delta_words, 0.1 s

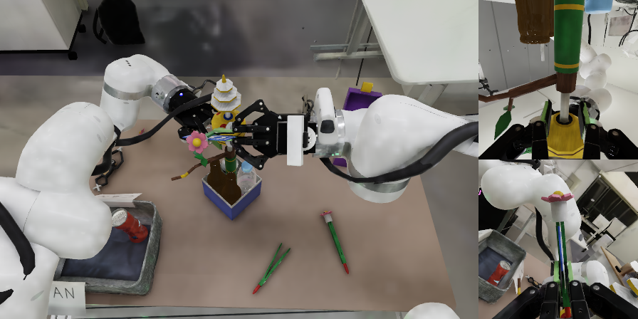R -36 521 366, -100 4 3, -1 -70 72, 9. L -32 668 459, 72 -1 -69, 69 -1 72, 39. Camera 952, 0 86 51, 100 0 0

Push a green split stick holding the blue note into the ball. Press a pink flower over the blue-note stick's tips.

R down 3 away 2 tipaway 0 close 9 L right 5 down 1 near 6 tipaway 0 close 1
